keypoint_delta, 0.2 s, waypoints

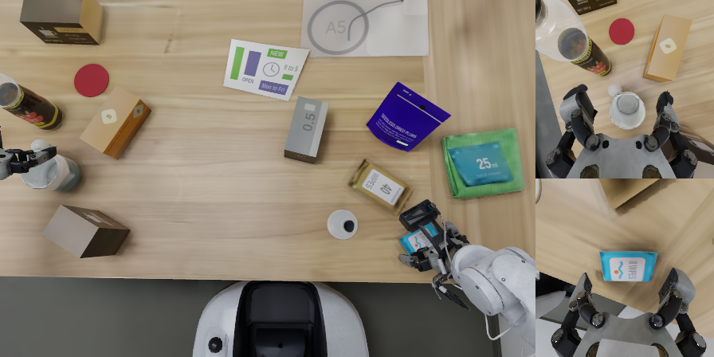R 320 850 -9, -13 96 23, 87 0 49, 120. L -533 713 202, 15 76 64, 96 5 -28, 107. Camera 866, -4 98 17, 100 4 0

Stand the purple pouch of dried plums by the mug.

R500500500495500497502502501 L500500500504501498495500501
